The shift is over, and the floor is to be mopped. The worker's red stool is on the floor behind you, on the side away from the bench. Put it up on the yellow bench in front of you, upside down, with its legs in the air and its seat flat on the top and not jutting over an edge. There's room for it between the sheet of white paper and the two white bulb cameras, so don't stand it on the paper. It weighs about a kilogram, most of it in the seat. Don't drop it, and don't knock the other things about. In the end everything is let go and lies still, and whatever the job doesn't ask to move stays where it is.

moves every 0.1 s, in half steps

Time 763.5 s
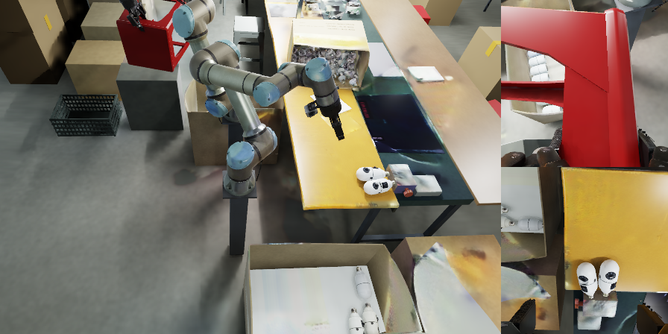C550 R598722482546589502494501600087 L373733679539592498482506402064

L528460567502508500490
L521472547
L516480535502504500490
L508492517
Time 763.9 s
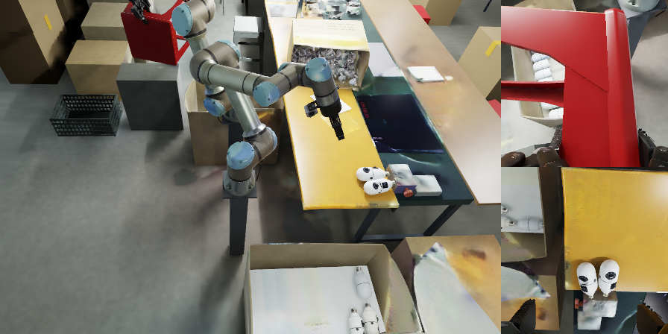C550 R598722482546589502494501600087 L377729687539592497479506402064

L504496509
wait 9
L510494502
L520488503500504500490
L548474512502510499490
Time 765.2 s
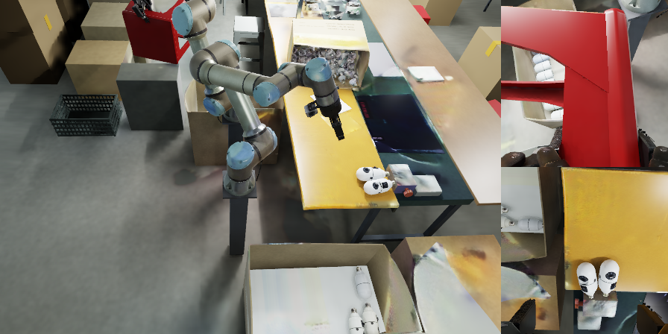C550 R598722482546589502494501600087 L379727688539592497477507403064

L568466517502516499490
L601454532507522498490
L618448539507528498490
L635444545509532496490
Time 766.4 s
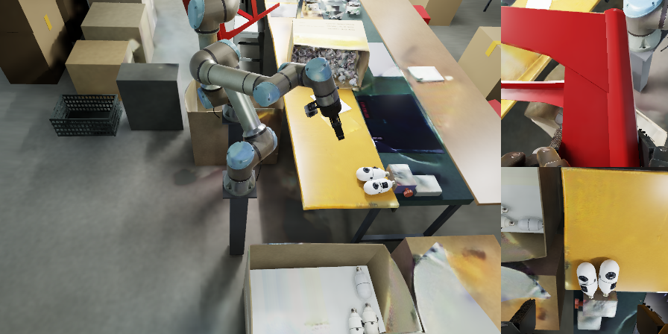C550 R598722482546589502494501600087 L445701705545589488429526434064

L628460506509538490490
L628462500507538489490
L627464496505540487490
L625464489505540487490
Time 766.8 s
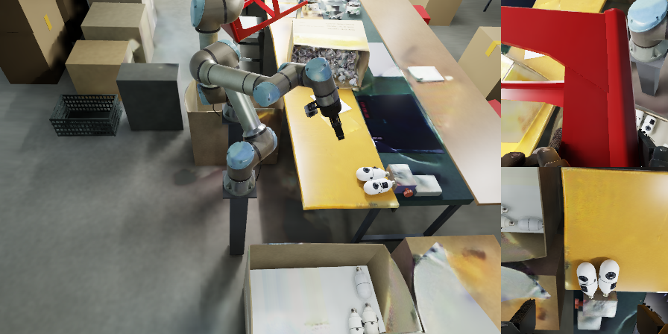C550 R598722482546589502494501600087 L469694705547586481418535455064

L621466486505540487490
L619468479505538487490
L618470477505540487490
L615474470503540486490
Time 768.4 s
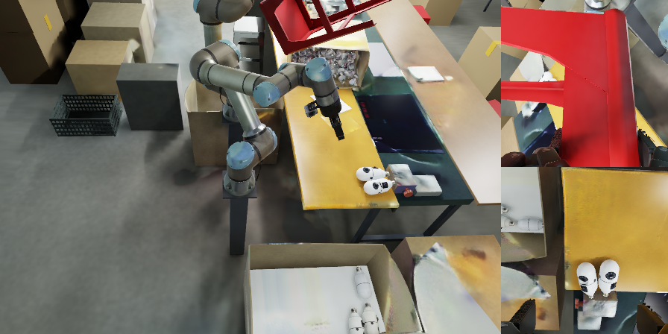C550 R598722482546589502494501600087 L546685674529571435434563540064

L591528435494542492490
R502494499 L592536431494542492490
R503486495502500500500 L591538428494542492490
R509468488507500504500 L592548425493540494490
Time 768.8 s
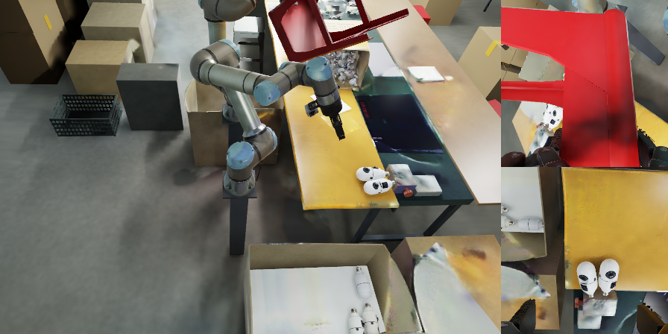C550 R598721481545589503494500600087 L562692662514567427450568553064

R515454483511500507500 L592554423495540497490
R522432479514502510500 L591562418494538499490
R526420478516502510500 L590566416494538499490
R529414483520502511500 L587572411494536499490
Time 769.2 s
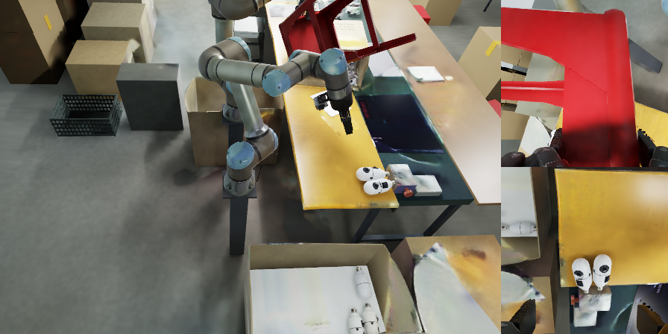C550 R602708478540591511495491599087 L578703647496565424465570562064

R530416487522500512500 L588576409496534499490
R529422499523500514468 L585582404496532499490
R530426506525502515468 L581586403498532501490
R527440522527502517469 L575590400498532501490
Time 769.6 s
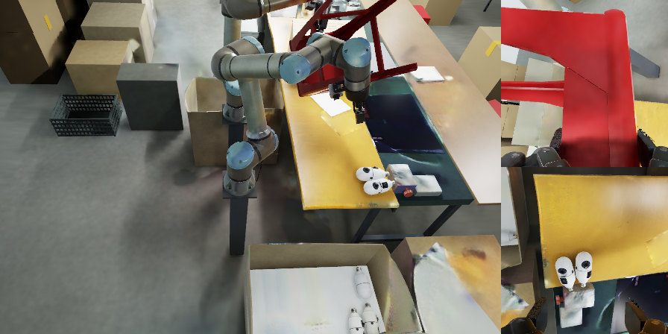C550 R608694478532592524497475597062 L593717629481564425479572566064

R527446530527502515486 L574592399498530501490
R525462548525502517500 L570596396498528500490
R523470555525502515500 L566598395500526500490
R519488571525502517500 L563602392500526500490
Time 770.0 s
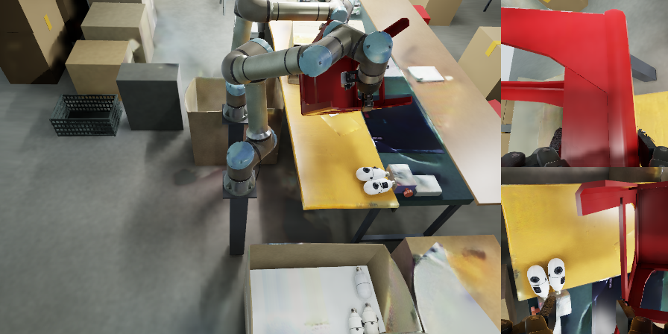C550 R612687486523589539501460592055 L606735610468563430492572569064

R516496574525502515500 L559602391500524502490
R513510584523500514500 L553606390498524501490
R512516588524500512500 L549606391500522502490
R509526593521500514500 L541604397500520502490
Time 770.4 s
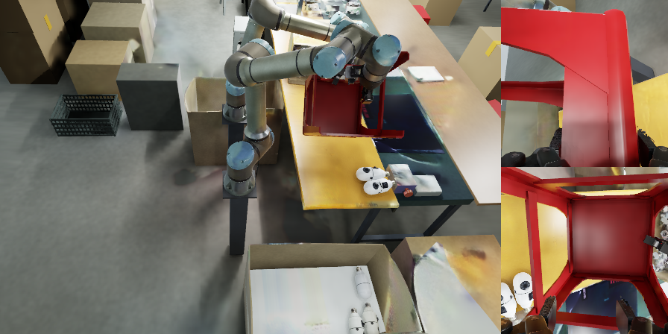C550 R614689502516584552506447585055 L615754591458563435502573569064

R507530593519502513500 L537598404500518502490
R505536594517502513500 L526582422498516501490
R505538594518502511500 L521568435498514501490
R502530573513500507500 L511544457500508500490
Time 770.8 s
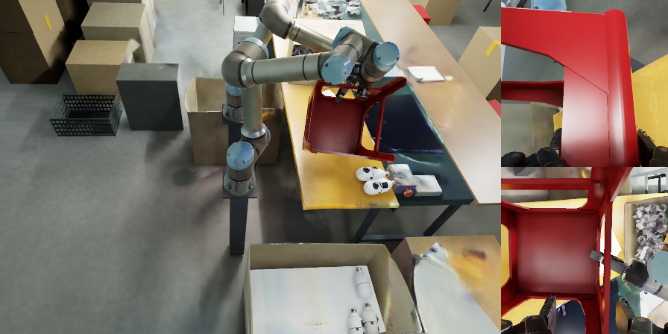C550 R615695518510579561511438578055 L620768577451562439508573568064

R502522548509500504500 L508530469500506500490
R501510521 L503512486
R499504510 L501506494
hold
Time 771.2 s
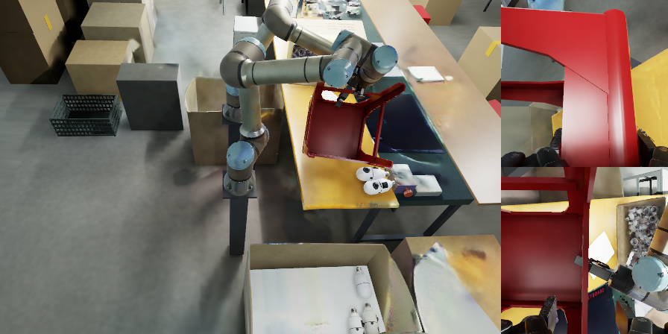C550 R615697523509577563512436576055 L621770574450562440510573568064

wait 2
R500508506
R500516515
R502542532
R504558547
R506570557
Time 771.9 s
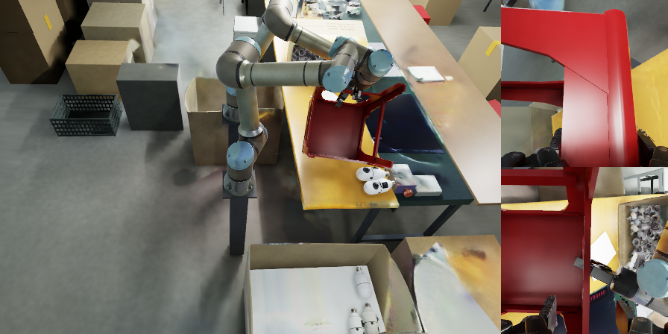C550 R616705529509577563512436576055 L621770574450562440510573568064

R506568557
R505564553
R506560549
R506550541
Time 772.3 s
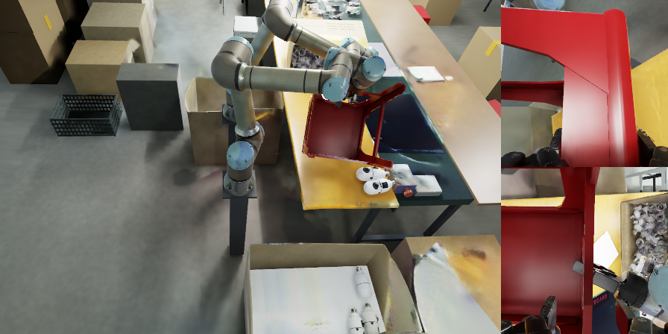C550 R617717538509577563512436576055 L621770574450562440510573568064

R506542533
R503526521
R502518515
R500508506
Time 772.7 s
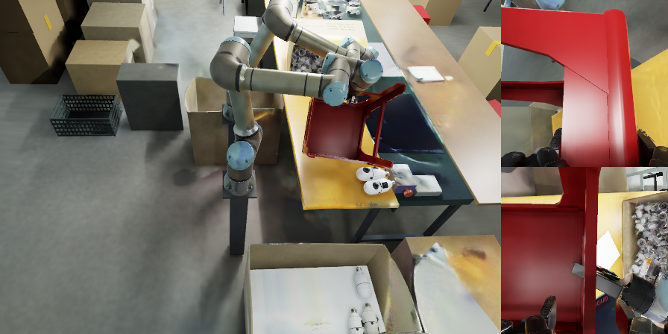C550 R618721542509577563512436576055 L621770574450562440510573568064

R501504502
hold
hold
R500500500500500498460
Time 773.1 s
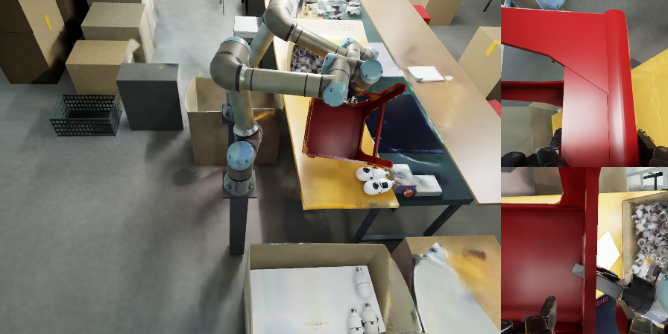C550 R618721542509577563512436576055 L621770574450562440509573568064

R500500500500500498460
R500500500500500498460
R500500498500500500461
R500500498500500500478
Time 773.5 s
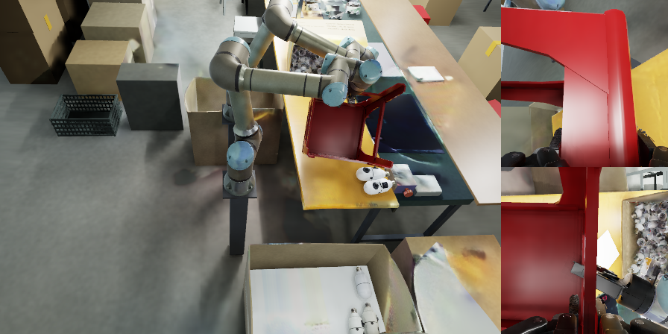C550 R618721542510577563511436576012 L621770574450562440509573568064

R500500500500500500484
R500500500500500500490
R500500500500500500490
R500500500500500500490
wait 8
L500500500500500500524
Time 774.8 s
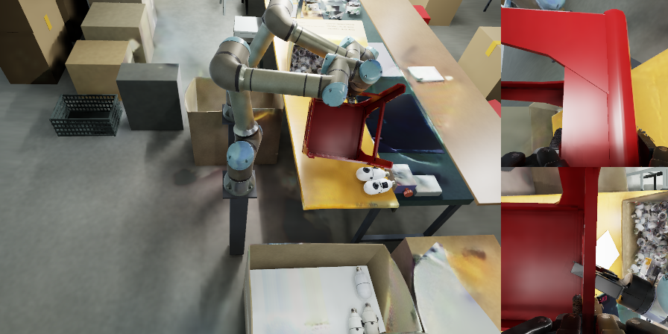C550 R618721542510577563511436576009 L621770574450562440509573568064

L500500500500500500524
L500500500500500500524
L500502500500500500517
L503498505502498499500
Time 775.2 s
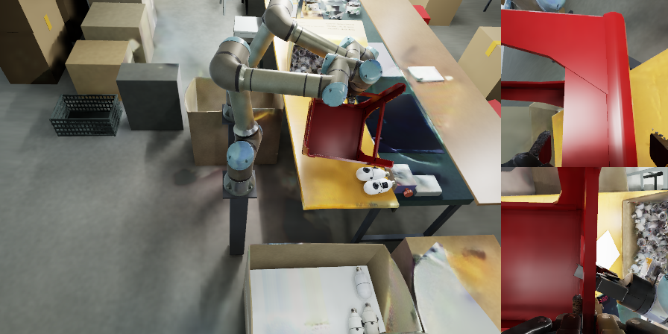C550 R618722542510577563511436576009 L621770574450562440510573568088

L506494508503496497500
L514484518506492493500
L518476525509488490500
L522464541514484485500
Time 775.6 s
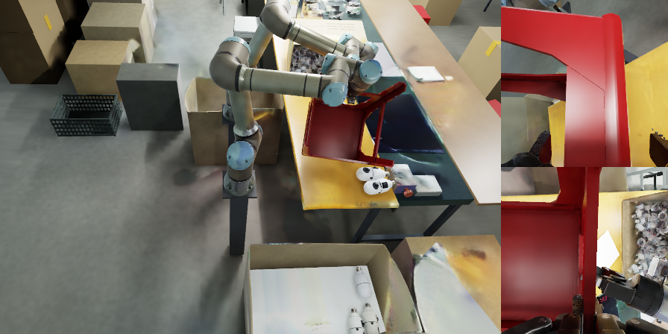C550 R618722542510577563511436576009 L624767578457567440509570571088

L522456551517480482500
R503500505498500500490 L518448565521476476500
R505500512496500501490 L514444572521474474500
R509502527492498500490 L505442578521474474500
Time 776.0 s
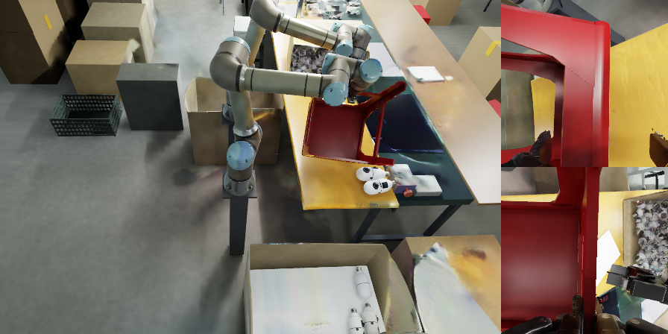C550 R618722543509578562512437577009 L627758589476579444507559580088

R511502538487496501490 L500442581521474476500
R517506556482496499490 L489442584521474476500
R520508565477494500490 L482442586521474474500
R523514578475494500490 L471442590521474474500
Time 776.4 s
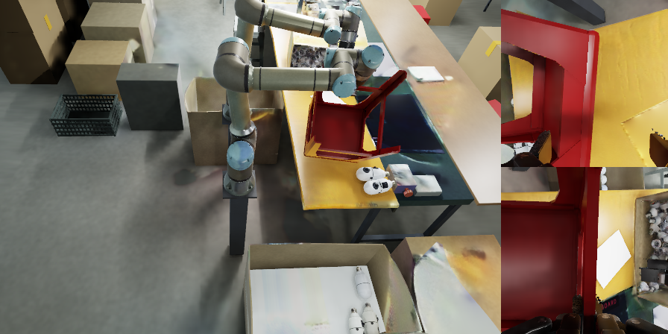C550 R621723553507585553509447584009 L625747604498588453502547588088

R524518583473492501490 L464442590521474476500
R521526586471494501490 L458444592520476478500
R522528584471492501490 L453444593520476478500
R516536581471494501490 L444446595518476478500
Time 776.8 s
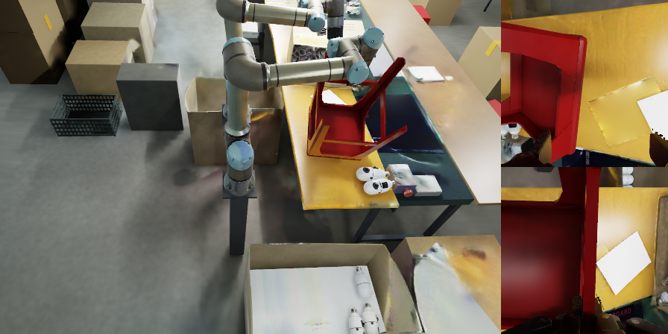C550 R625728569505593537506463593010 L617736621517592465494536593088

R516538581471492501490 L440446596518476478500
R513546578471494501490 L434450597518478478500
R513548576471492501490 L432450596518478480500
R508554574471494501490 L434454586515482481500
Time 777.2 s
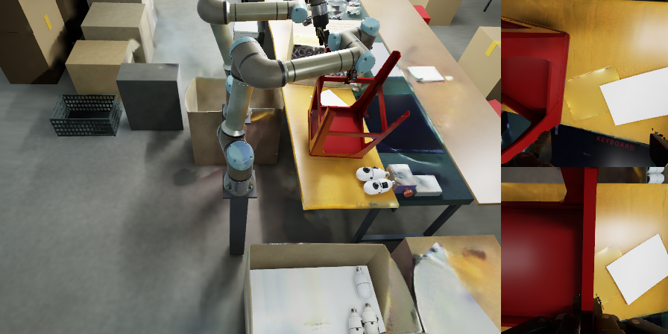C550 R627737583502598520502480598010 L606727639534592479485527595088

R508556574471492501490 L439460577514484485500
R503562569471494501490 L455472554509488488500
R503564567473492501490 L470482538506492493500
R500562558475494502490 L488494515
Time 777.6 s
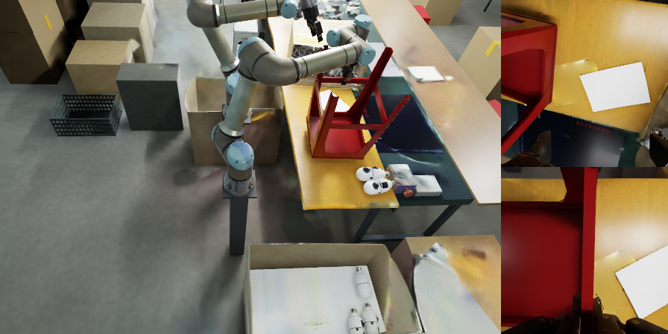C550 R628748596501600503498497600010 L598722648541590487480523595088

R499556551479494501490 L494498507
R499544537484496500490
R498536531485496500490
R499524518490498499490
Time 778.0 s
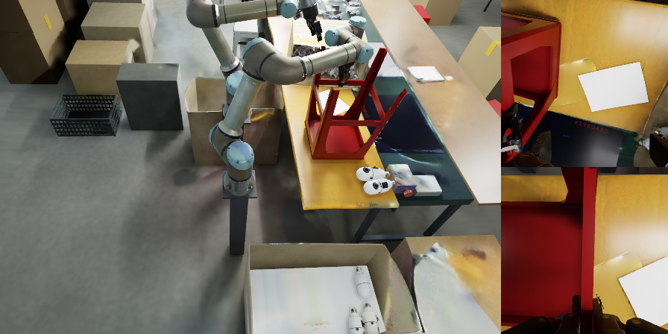C550 R628756603500600492495508600010 L598722648541590487480523595088

R499516512494498500490
R499506504
hold
hold
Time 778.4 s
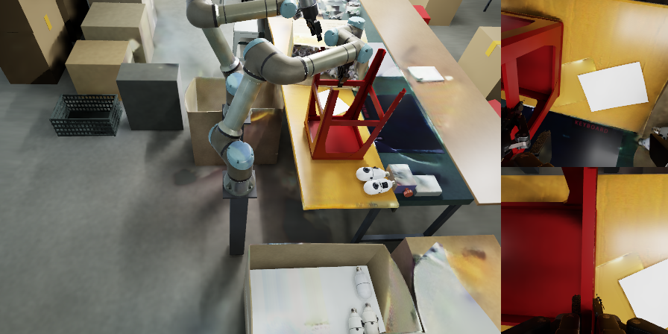C550 R628758604500600491494509599011 L598721648541590487480523595088

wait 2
R500502498
R500504500
R500506500
R500506500
R500504500
R500504500
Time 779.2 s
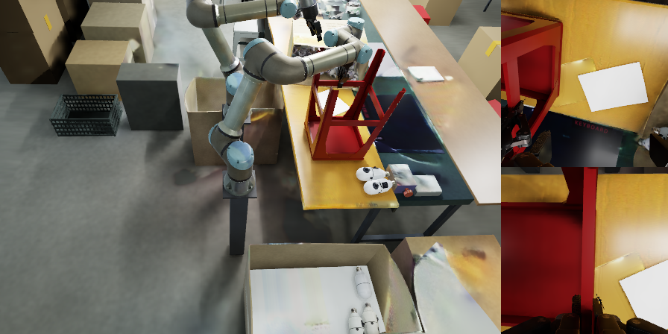C550 R628759604500600491494510599010 L598722648541590487480523595088

R500506500
R500508500
R500508500
R500504500
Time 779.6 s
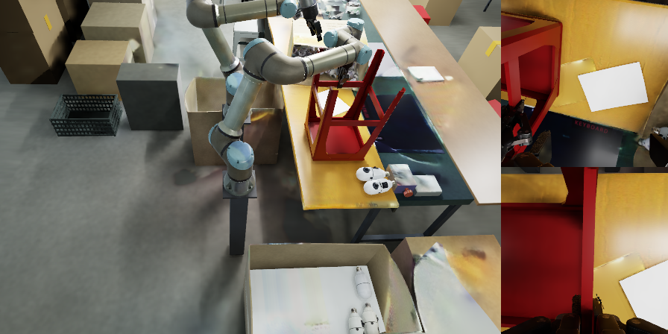C550 R628759604500600491494509599010 L598722648541590487480523595088

R500504500
R500506500
R500508500
R500508500
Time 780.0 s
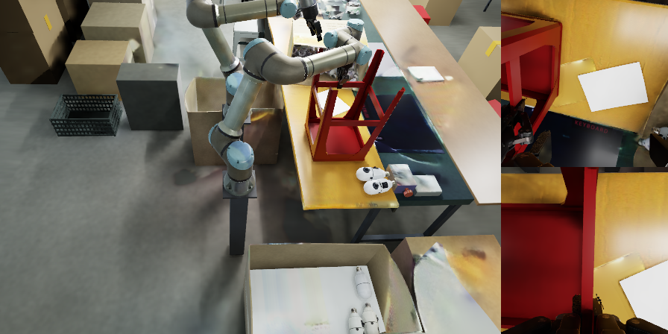C550 R628760604500600491494509599010 L598722648541590487480523595088

R500504498
R500500500
hold
hold
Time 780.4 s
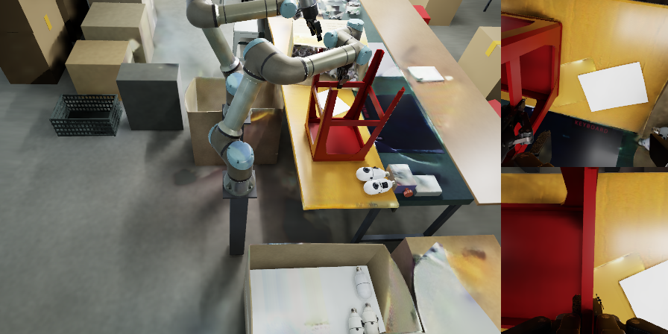C550 R628760604500600491494509599010 L598722648541590487480523595088

hold
hold
R500500500500500500540
R500500500500500500540
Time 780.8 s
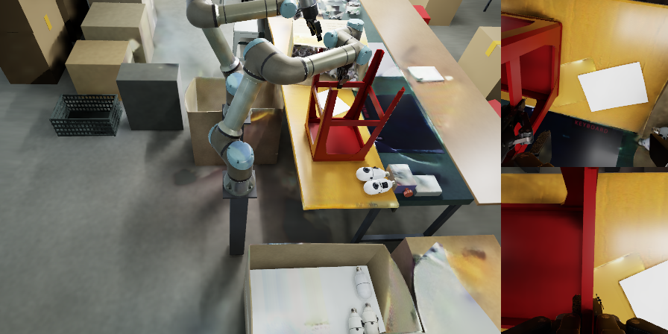C550 R628760604500600491494509599015 L598722648541590487480523595088

R500500500500500500540
R500500500500500500534
R500500500500500500521
R500500500500500500507
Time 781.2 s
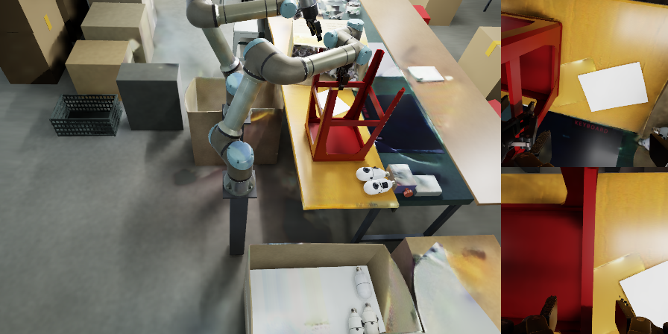C550 R628760604500600490494510599054 L598722648541590487480523595088

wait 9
R500492500
R500482500
R500460500
R500442498
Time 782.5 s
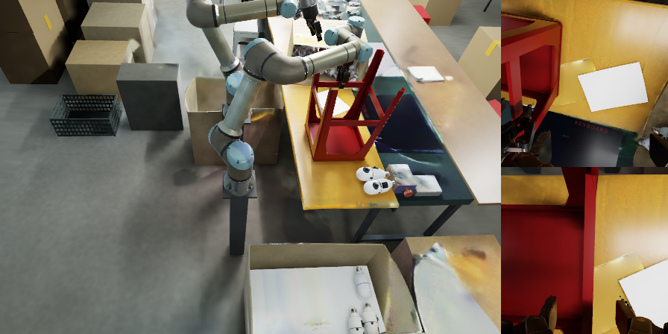C550 R628756604500600490494510599055 L598722648541590487480523595088

R499412496
R496396491
R496374484
R493368478
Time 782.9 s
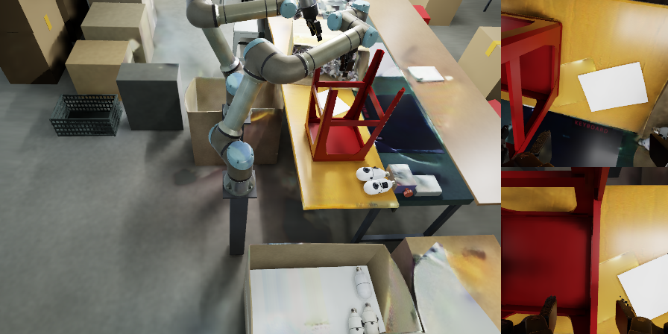C550 R627736602500600490494510599055 L598722648541590487480523595088

R491362471
R489368464
R487382462
R488396460
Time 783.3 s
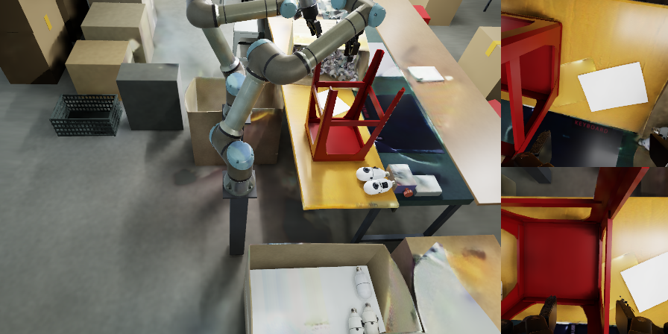C550 R625713596500600491494509599055 L598722648541590487480523595088

R490430468
R493452478
R497482489
R500492494
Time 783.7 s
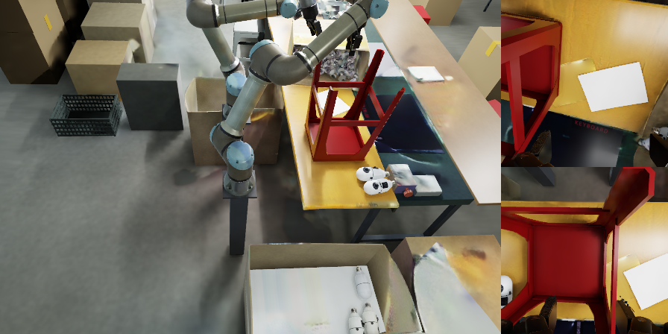C550 R623705592500600491494509599055 L598722648541590487480523595088

hold
hold
hold
hold
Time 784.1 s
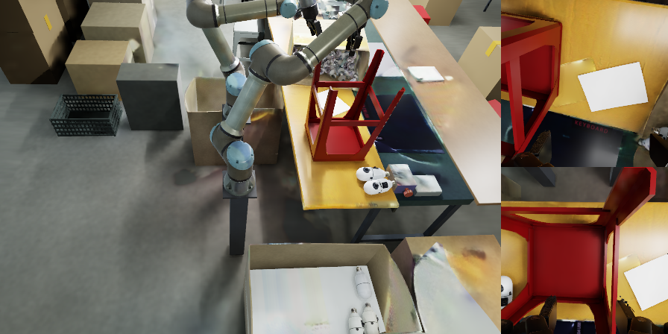C550 R623705592500600490494510599055 L598722648541590487480523595088

hold
hold
hold
hold
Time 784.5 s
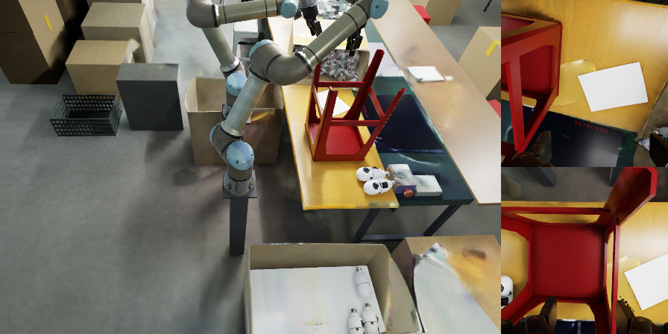C550 R623705592500600490494510599055 L598722648541590487480523595088

hold
hold
hold
hold
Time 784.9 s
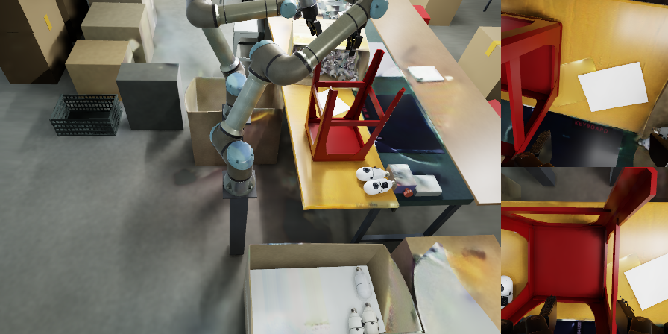C550 R623705592500600490494510599055 L598722648541590487480523595088

done
